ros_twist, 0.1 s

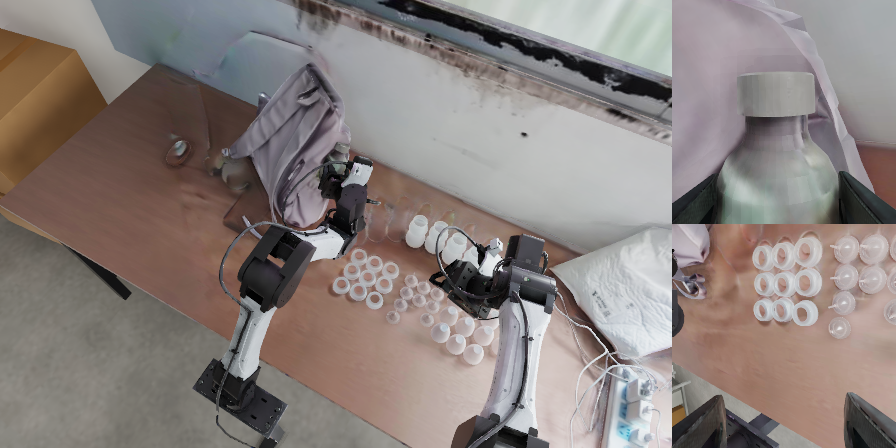R 368 -66 240, 13 62 -77, 4 -78 -62, 58. L 571 301 183, 75 66 -4, 58 -68 -46, 58. Camera -56 -54 1078, 45 26 -85, 50 -87 0

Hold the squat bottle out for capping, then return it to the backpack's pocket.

right_twist: {linear: {x: 0.000, y: 0.000, z: 0.000}, angular: {x: 0.00, y: 0.00, z: 0.00}}
right_gripper: {position: 0.058}
left_twist: {linear: {x: 0.000, y: 0.000, z: 0.000}, angular: {x: 0.00, y: 0.00, z: 0.00}}
left_gripper: {position: 0.018}
